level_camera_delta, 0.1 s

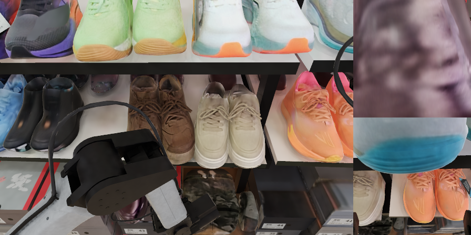R 345 245 339, 2 56 83, 100 1 -3, 98. L -43 714 363, -21 71 67, 96 3 27, 64. Camera 546, -1 68 73, 100 2 0

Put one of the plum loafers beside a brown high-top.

R500500500 L508493498500501498460
